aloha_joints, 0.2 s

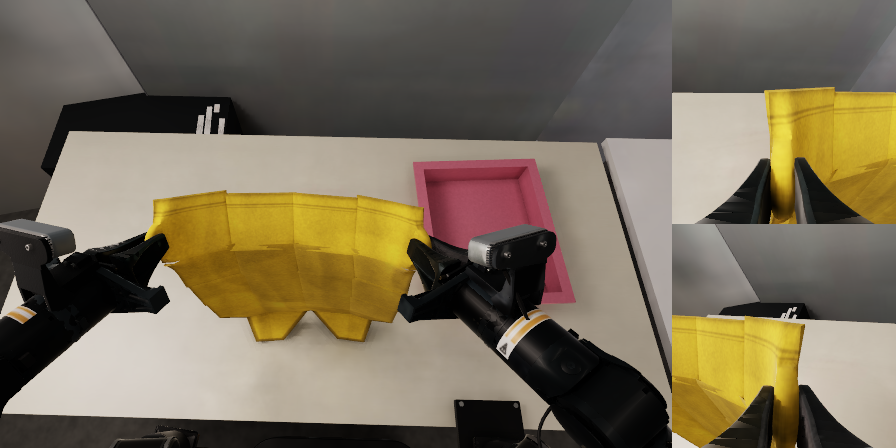R joints 42 60 -78 -7 48 33, 242 -101 448, 75 51 -42, 37 -85 -36, 12. L joints 10 54 -78 -30 63 10, 242 214 443, 80 -39 -45, -28 -91 30, 12. Camera 62 -5 887, 43 1 -90, 3 -100 0
[0.182, 0.948, -1.370, -0.527, 1.102, 0.166, 0.12, 0.729, 1.043, -1.356, -0.125, 0.844, 0.580, 0.12]

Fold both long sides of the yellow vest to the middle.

[0.163, 1.000, -1.299, -0.542, 1.019, 0.210, 0.00, 0.657, 1.095, -1.302, -0.046, 0.788, 0.506, 0.00]
